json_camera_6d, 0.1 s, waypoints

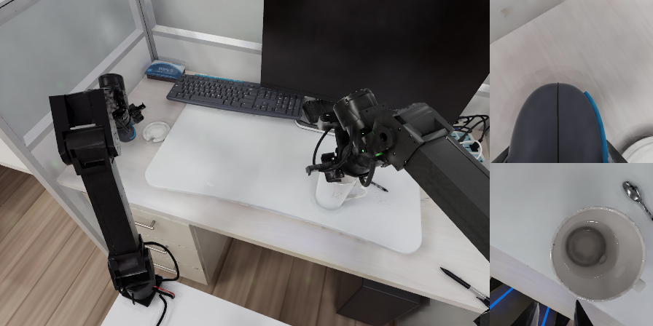R 192 20 652, -8 25 96, 98 -15 12, 25. L -382 -106 977, -28 19 94, 75 -57 34, 60. Camera 754, 0 -61 -79
{"right": {"position": [0.192, 0.020, 0.652], "rotation": [-0.180, -0.955, 0.235, 0.981, -0.155, 0.120], "gripper": 0.025}, "left": {"position": [-0.382, -0.106, 0.977], "rotation": [-0.604, -0.797, -0.021, 0.746, -0.574, 0.337], "gripper": 0.060}}

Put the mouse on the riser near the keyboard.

{"right": {"position": [0.186, 0.015, 0.652], "rotation": [-0.252, -0.950, 0.184, 0.963, -0.228, 0.143], "gripper": 0.026}, "left": {"position": [-0.382, -0.113, 0.972], "rotation": [-0.601, -0.798, -0.046, 0.746, -0.580, 0.327], "gripper": 0.019}}
